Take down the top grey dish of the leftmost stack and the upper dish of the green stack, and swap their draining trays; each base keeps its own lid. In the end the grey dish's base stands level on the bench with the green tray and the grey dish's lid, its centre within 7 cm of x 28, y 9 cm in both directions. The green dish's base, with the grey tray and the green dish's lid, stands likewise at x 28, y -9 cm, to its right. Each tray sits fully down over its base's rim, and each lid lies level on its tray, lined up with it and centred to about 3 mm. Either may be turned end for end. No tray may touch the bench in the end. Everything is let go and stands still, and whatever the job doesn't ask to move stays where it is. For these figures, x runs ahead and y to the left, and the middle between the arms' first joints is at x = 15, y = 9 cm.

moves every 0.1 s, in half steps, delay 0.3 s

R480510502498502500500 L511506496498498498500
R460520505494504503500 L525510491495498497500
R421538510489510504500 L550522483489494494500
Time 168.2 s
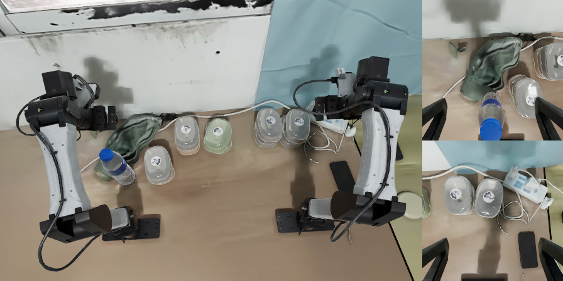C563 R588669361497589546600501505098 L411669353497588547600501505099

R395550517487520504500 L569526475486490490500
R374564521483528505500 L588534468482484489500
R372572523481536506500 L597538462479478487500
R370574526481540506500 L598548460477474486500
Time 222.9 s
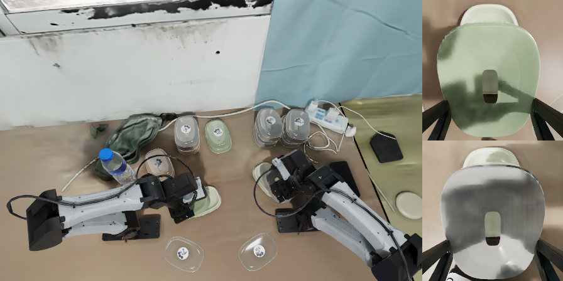C563 R561729321484595526585500553088 L474729304527596511538500408088

R486506515497500494500 L519506515
R483508519497500494500 L526508518
R482504524 L530504517
R485496527 L534494518
R485492529 L538486521
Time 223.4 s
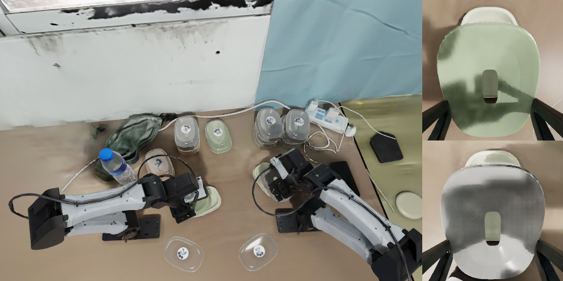C563 R559730322484596524584500554088 L475730305526596511538500408088

R485488531 L543482523499502494500
R482484534502504500500 L542482521
R482484536497504496500 L540486519496502503500
R482484536495504495500 L538490518494502509500
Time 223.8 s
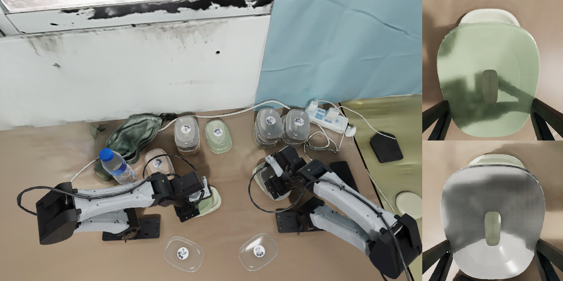C563 R557733324486597521584500555088 L478733306524597510538501407088

R482490534490502492500 L536494518491502516500
R482494534486504490500 L531500515489502518500
R484498533484504489500 L531502515489502518500
R485500531484502489500 L529504513489502520500
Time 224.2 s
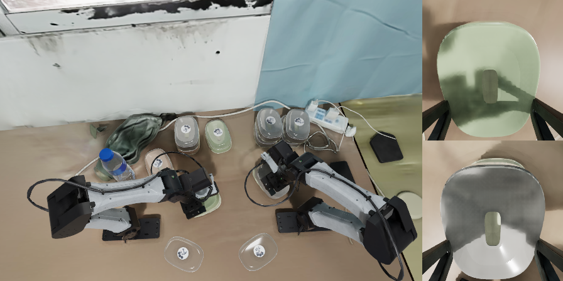C563 R555734327490598515584500555088 L482733308520598508538500407088

R489504526486502488500 L527508513491502518500
R490506524488502490500 L525510514492502514500
R492506522491502494500 L521510513494500511500
R493504520491502494500 L516508511494500509500
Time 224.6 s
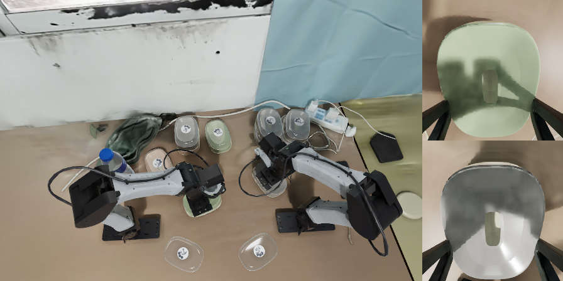C563 R554736330498600504584499554088 L485735309506600503538500407088

R495500517495502497500 L514504510495500507500
R496500513 L512502508
R500500510 L510500508
R500500510 L509500506
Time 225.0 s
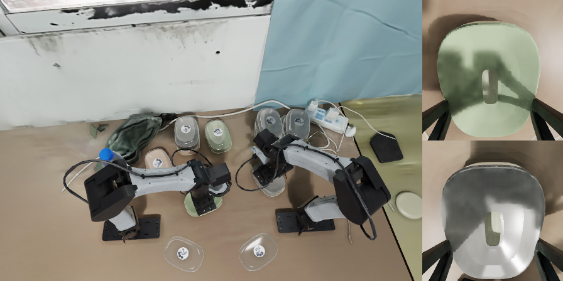C563 R552737331502600498584499555088 L487737310499600500538500407088

R500500510 L509500506
R500500510 L507500505
R501500508 L503500504
R501500508
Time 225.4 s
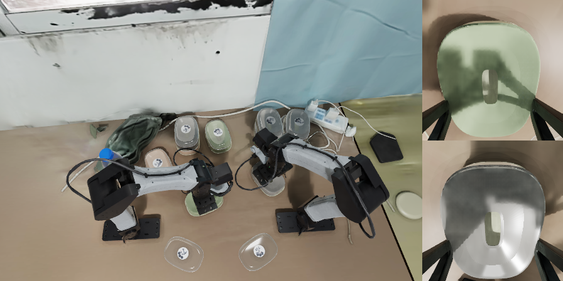C563 R552738332502600497584500555088 L488737310498600499538500407088

R501500508
R501500508
R501500506
R501500506
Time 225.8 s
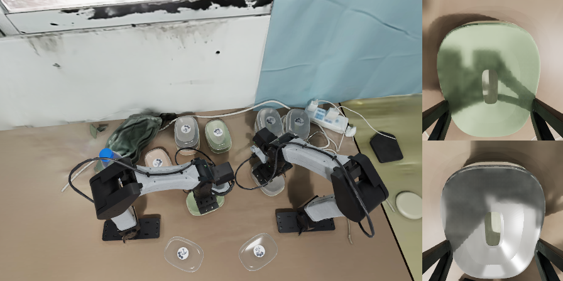C563 R552738332502600497584500555088 L488737311498600499538500407088

R501500506
R501500506
R501500506
R500500502500500500514 L500500498500500500514
R500500498500500500510 L500500498502498500511
R500496498502500502507 L500496500502498500507
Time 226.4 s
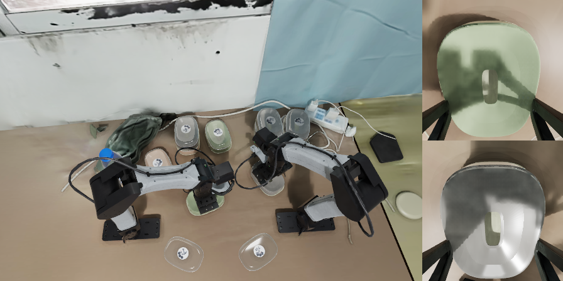C563 R552738332502600497584500554088 L488737311498600499537499407088

R500494500 L500494500
R497480505509500506500 L506480501505500493500
R494468511516500511500 L511468504508500486500
R485462484519484515500 L508460486509508482500
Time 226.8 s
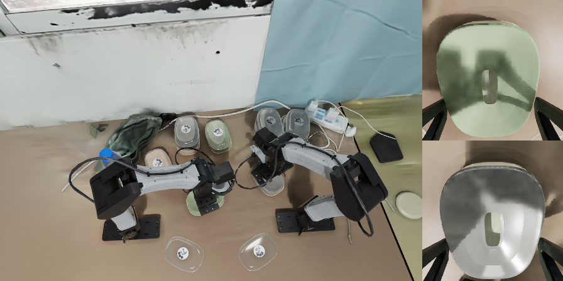C563 R552738332502600497584500554097 L488737311498600499537499407097

R480466457517468515500 L503456471508514478500
R471482408510442512500 L486470435505528483500
R465494374504422509500 L473492405504542487500
R459502355501412506500 L467502384502552487500
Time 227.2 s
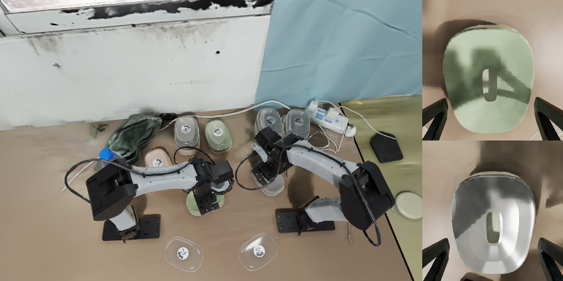C563 R550733332496600505582500557097 L489734311503600501537500407097

R457504355499410506500 L464502381500556488500
R465506354499412506500 L464500379500558488500
R475506354499416506500 L464502379500558488500
R484506355499418506500 L462504381500556488500
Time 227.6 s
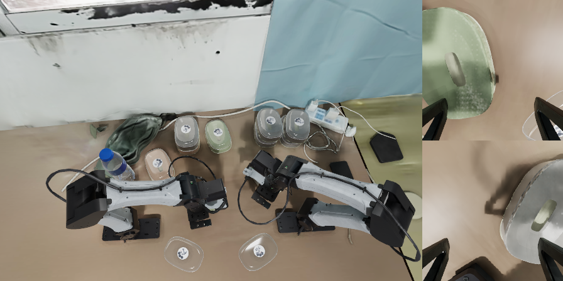C563 R543731313488599506550501587097 L486732296510600501516499401097

R486506356501420506500 L463506385500552488500
R487506360501422506500 L464508401500546488500
R486506366503426504500 L467508419500538490500
R485508395504440501500 L471516450504522497500
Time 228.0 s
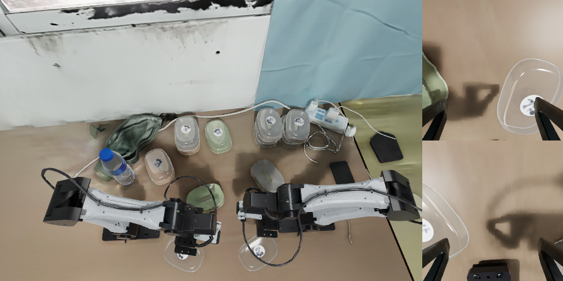C563 R537732289482598498496502600097 L481732276515599496481499402097

R479504418504452501500 L475524472505510505500
R486504456506472499500 L480528491505500507500
R492506481506484497500 L482528501508498509500
R492500491504494499500 L485520505505498505500
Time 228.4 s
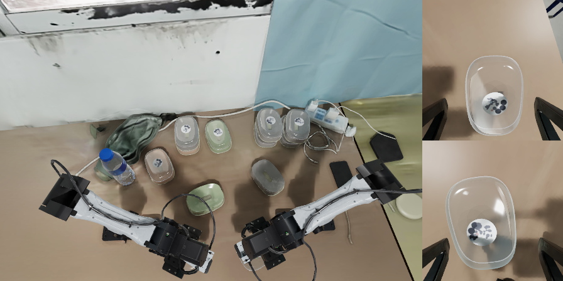C563 R536735268486599491456502590097 L478732263517598492459499409097

R490492492 L487514504
R486488490499496506500 L489510504
R486486490499496506500 L489510504
R488486492499496506500 L489510504
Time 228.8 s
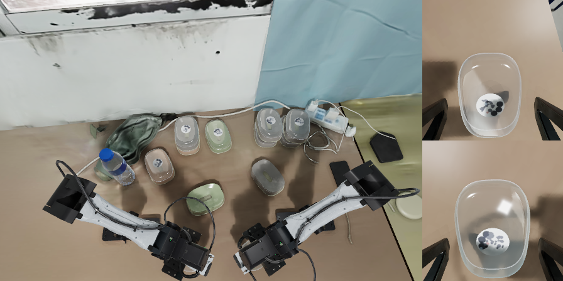C563 R536738266491599493449502586097 L477735262513599493459499409097

R488488492499498506500 L492508501
R491490494 L496502501
R495494497
R496494499
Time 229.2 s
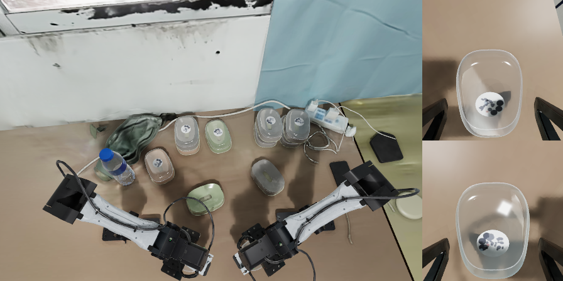C563 R535737265490599492448502586097 L475736262512599494459499409097

R496496501
R496496501
hold
hold
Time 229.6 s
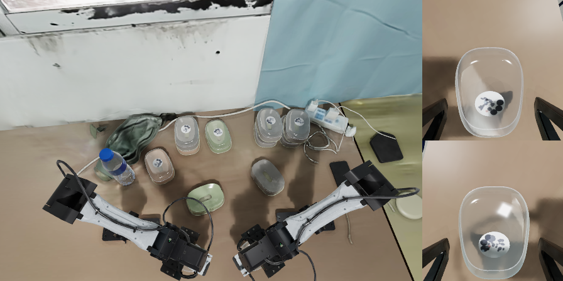C563 R535737264489599492447501585097 L475736263512599495460500409097

hold
R505512505505500493500 L494514503503500506500
R510526508508498486500 L489526508506498513500
R514534512511498482500 L486534511509498519500
R519536513511498482500 L483536509510498521500
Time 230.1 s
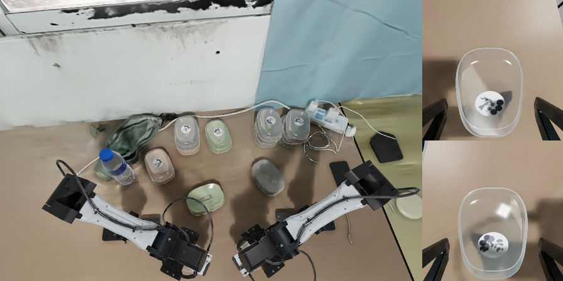C563 R534736264488599492448500585097 L475736263513599495460500409097

R512524510508498486500 L489524506506500513500
R509514506504500491500 L495512505503500508500
R507510505 L498506502
R505508505 L498506502
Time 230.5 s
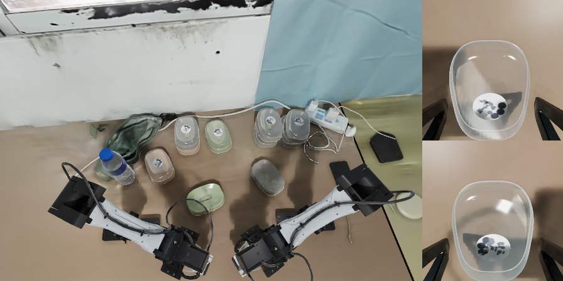C563 R536740265495600496447500585097 L473740264505600498460501408097

R505508505 L498506502
R505508505 L498506502
R505506503
R505504503
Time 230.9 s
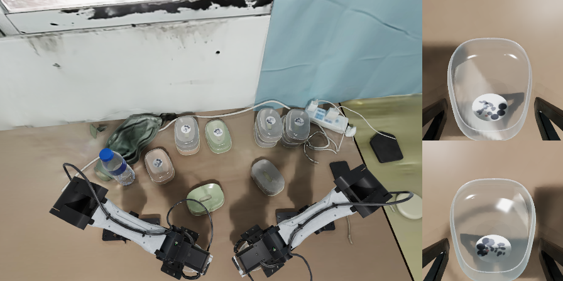C563 R536741266496600497447501585097 L473741264504600499460501408097

hold
hold
hold
R507508503501500496500 L498504502500500502500
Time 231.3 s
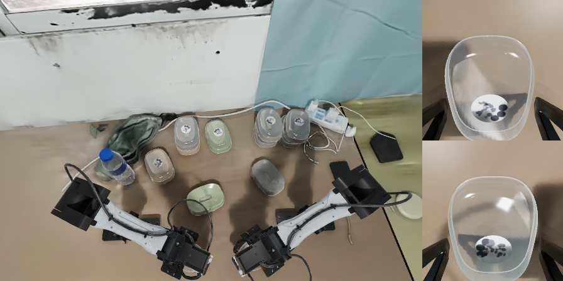C563 R537741266498600498447501585097 L472742264503600500460501408097

R509514504504500491500 L494512503503500506500
R509516504504502491500 L492514503503500508500
R507514503503502493500 L494512503501500506500
R502506502 L498506502
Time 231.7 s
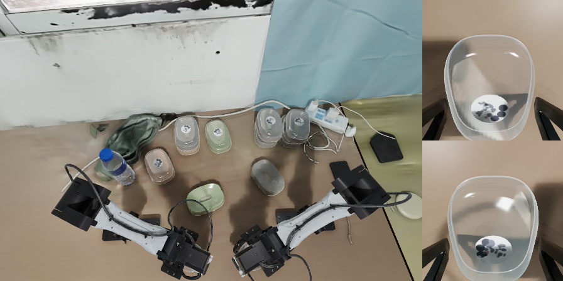C563 R537742266499600499447501585097 L472742264502600500460501408097

R502504502 L500504500
hold
L498504500
R502502500500502500495 L498502500500502502495
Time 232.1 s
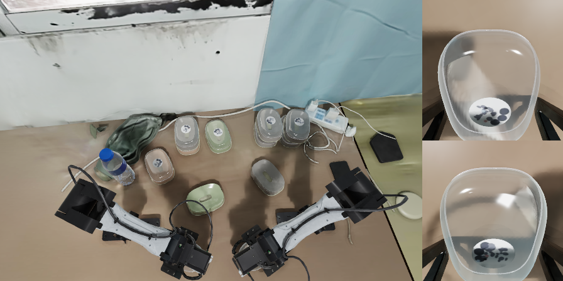C563 R538744267503600501447501585097 L471744264499600501460501408097

R502502500500502500495 L498502500500502502495
R502502500500502500490 L498502500500502502490
R502502500500500500490 L498500500500500500490
R502502500500500500495 L498502500500500500490
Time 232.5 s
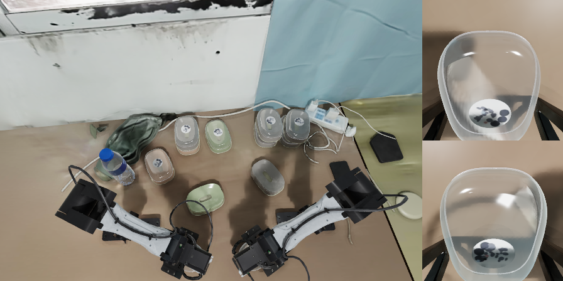C563 R538744267503600501447501585095 L471744264499600501460501408095

R502502500500500500495 L498502500500500500495
R502502502500500500495 L498500500500500500495
R498498500498500502505 L502496498500500498495
R496492499497500505500 L504490497497500494505
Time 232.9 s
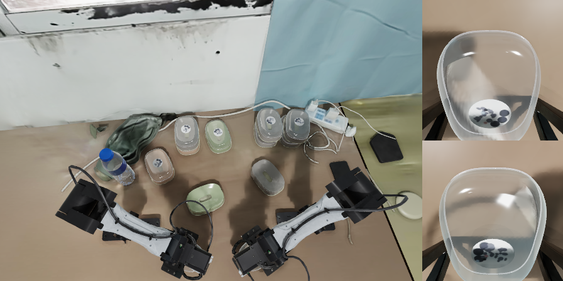C563 R538744267503600501447501585093 L471744264499600501459501409093

R491480494494500511500 L511478496494500489500
R484470491489500518500 L517468493492500481500
R486450511491516520500 L515472493493500483500
R494440536495532517500 L508482497496500491500
R504450568501550508500 L502492500
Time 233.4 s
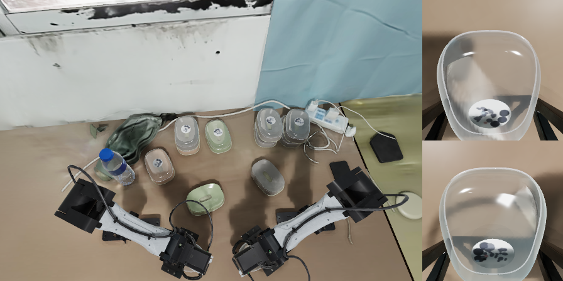C563 R537743266500600499447501585093 L472743264501600500459501409093

R506460588507560503500 L502494500
R510474610512572498500 L513478518501488492500
R510478624513582496500 L527462536502478487500
R511478636517588495500 L543452578509458492500
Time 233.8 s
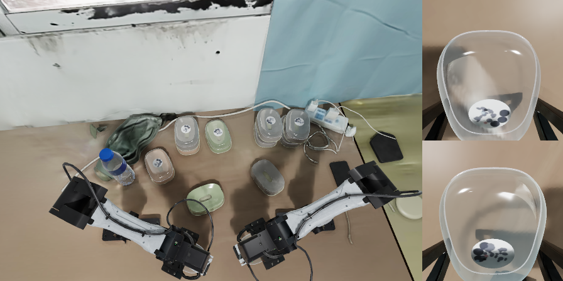C563 R538735272494600498462500592093 L474740263506600498459501409093

R512478642519588492500 L555448612516444499500
R516474643519588494500 L571448633525432502500
R526476644521588492500 L571456642529428505500
R534476642521586490500 L564462641530428507500
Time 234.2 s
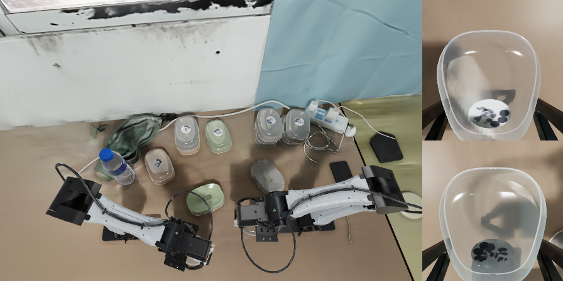C563 R541733292502600506508494600093 L476737272506600501472503404093

R534476642520586488500 L560464638529430505500
R529482625519574491500 L549474613525442504500
R525488605519562491500 L539486590521454502500
R518502566513538494500 L523500557514470499500
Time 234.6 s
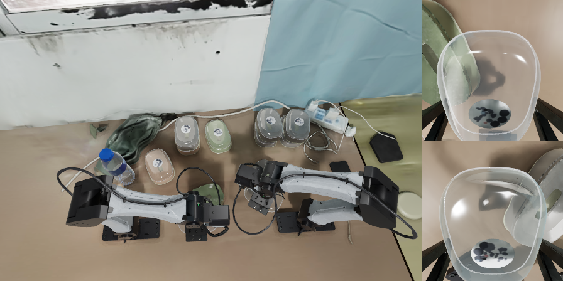C563 R545730315512599510555485582093 L485731293496599514509515401093

R510514541511522496500 L514510534512480498500
R504514524508510499500 L510510521508488497500
R508516513506506497500 L509512515506490497500
R513512506501504496500 L502510512504492499500
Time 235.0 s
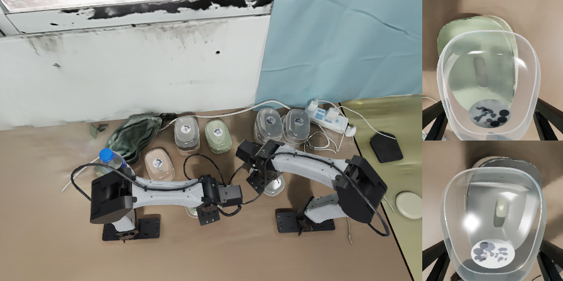C563 R549731328520597511576478561093 L489731306489597521528523407093

R516510501501504494500 L497508509504492501500
R516506501501504496500 L496506509504494501500
R514504501 L496506509504494501500
R514504501 L495504507502494502500
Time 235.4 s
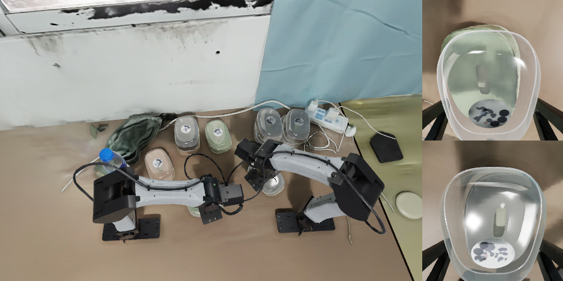C563 R548733330519597512578477559093 L491732307491597522531524408093

R513504502 L495504507502494502500
R511502502 L495504507502494502500
R507500503 L497502505
R504500501
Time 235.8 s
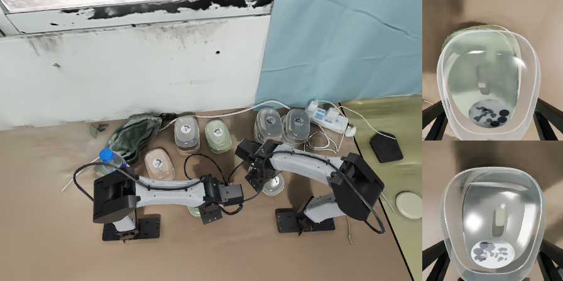C563 R548733330520597512578477558093 L491733307491597523531524408093

hold
hold
hold
hold
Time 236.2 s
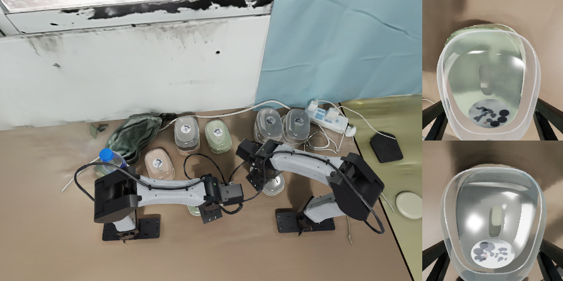C563 R550733330521597512578475557093 L490733308490597523533525409093

R501498506500502500500 L499500508
R504498509498506502500 L499502518498496500500
R508500513498508502500 L498502521498496498500
R508500513497508505500 L499502518496496499500
R506502509497506505500 L502500512495498497500
R503502506495504505500 L501502508493500497500
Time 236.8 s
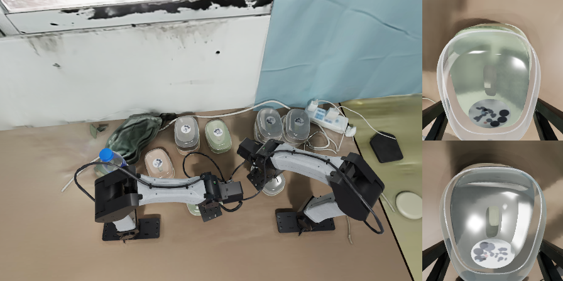C563 R551734331522597512580475555093 L489733310489597523536526410093

R498502500495500505500 L504502501493502497500
R495502497495496505500 L506500497493504497500
R493502495495494505500 L505500495495506497500
R493502495495496505500 L507500495495506497500
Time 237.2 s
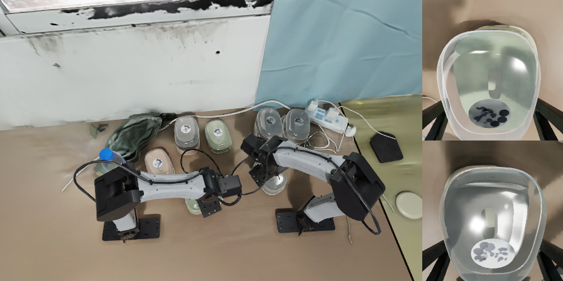C563 R553734333522597511583476550093 L488734312488597522540525412093

R493502495494496503500 L505500495496506499500
R493502493494496503500 L505500495496504499500
R493502495496496503500 L503500495
R495500497 L504500497
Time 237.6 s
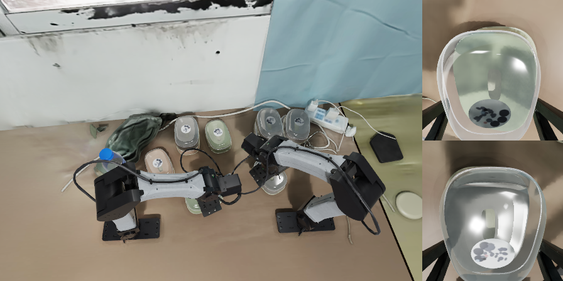C563 R553734334521597511583476550093 L489734313488597521540524411093

R497500496
hold
hold
hold
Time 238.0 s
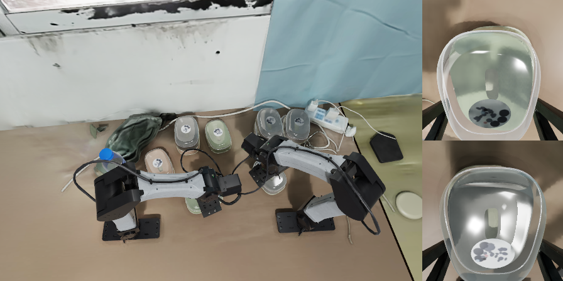C563 R552734333520598509583478551093 L489734312489597520538523410093

R507502505497504507500 L499500506493498497500
R512504508494506511500 L496504511489496494500
R516508509489506518500 L496506513480496489500
R511508504486504523500 L495508507475498488500
R508510501485502527500 L492510501472500489500
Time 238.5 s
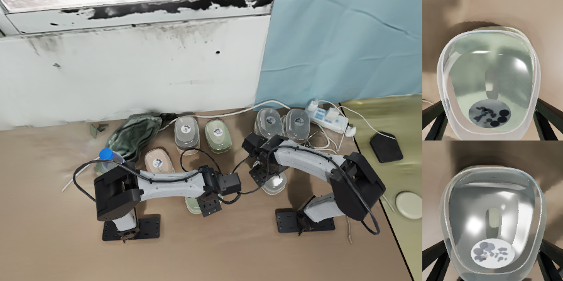C563 R553734333518598508584480551093 L489734313490598518540521410093

R504512499485500529500 L493512497471502487500
R499508496490498522500 L497508492478504490500
R497504494494496513500 L498504488487506494500
R497502494497496507500 L498502488493504497500
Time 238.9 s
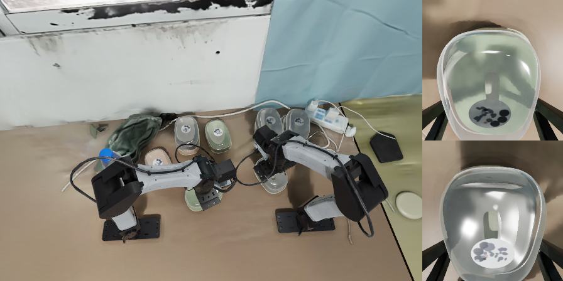C563 R555736335507600501588493547093 L488736316495600507544508411093

L498502490
L496500491
L496500491
L497500492
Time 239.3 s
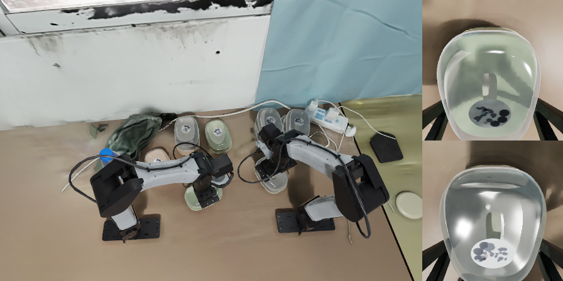C563 R555736335501600498588500548093 L488737316498600501543501410093

L497500492
L497500494
L499500494
hold
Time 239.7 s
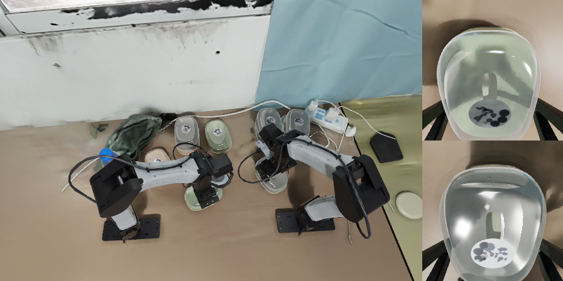C563 R555736335500600498588501548093 L488737316498600500543501410093

hold
R500500500500500500514 L500500498500500500514
R500500500500500500506 L500500500500500500505
hold
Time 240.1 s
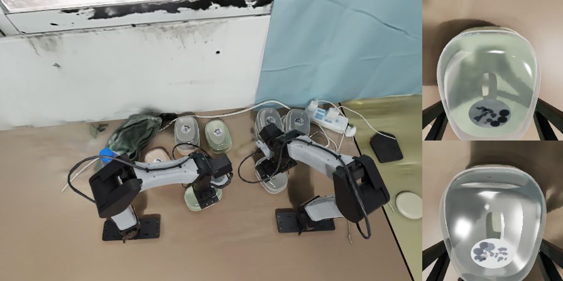C563 R555736335500600498588501548093 L488737316499600500543500410093

R500498502 L505494505
R497480509511500504500 L508478509507500493500
R494464513518500509500 L512460510510500486500
R491434520527500513500 L519430515516500475500
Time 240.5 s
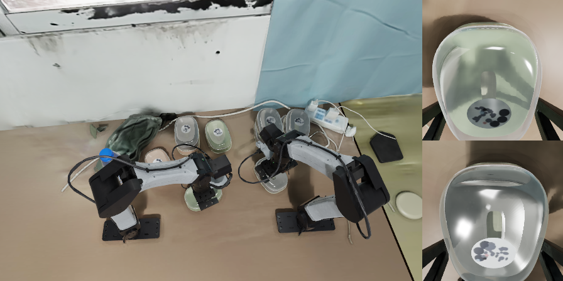C563 R555737334499600497588502548097 L487737315498600498543499410097

R491418520529500515500 L521408516520500466500
R493422518522500510500 L517416513516500475500
R491428520513500506500 L510432508510500486500
R491450520509500503500 L507462507505500495500
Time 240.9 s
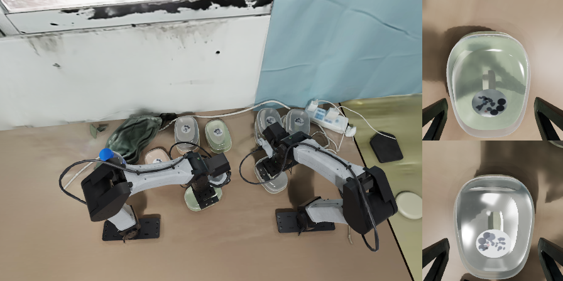C563 R554731336494600507588502548097 L489731316507600503543499410097

R493468516507500503500 L514472512505500495500
R494480513 L516474511507500493500
R494480513 L516474511507500493500
R494480513 L514476512507500493500
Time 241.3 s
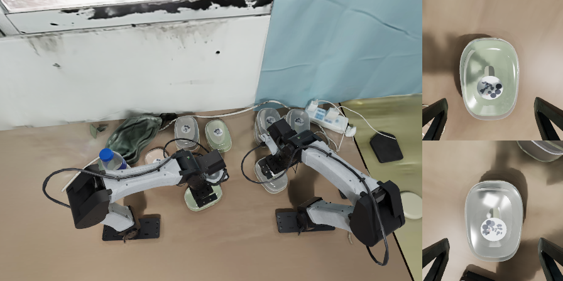C563 R554723336491599512588502548097 L489724315513599506543500410097

R494480513 L514476512507500493500
R496484511 L512480510505500495500
R499492506 L508486509
R500496502 L501494506
hold
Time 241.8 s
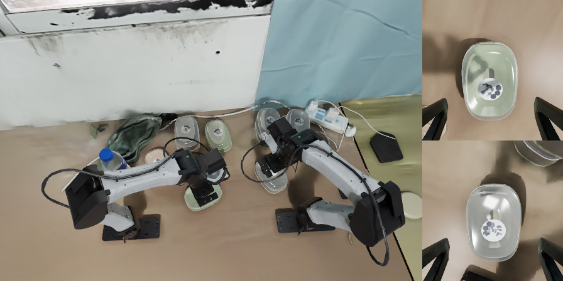C563 R553721338490599514588502548097 L490722316515599507543500410097

hold
hold
hold
hold
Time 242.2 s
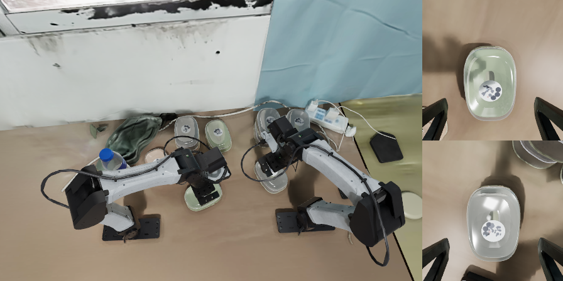C563 R553721338490598514588502548097 L491720317517598508543500410097

hold
hold
hold
hold
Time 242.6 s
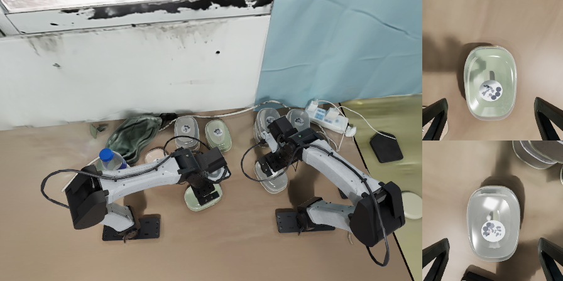C563 R553721338490598514588502548097 L491720317516598508543500410097

hold
hold
hold
hold
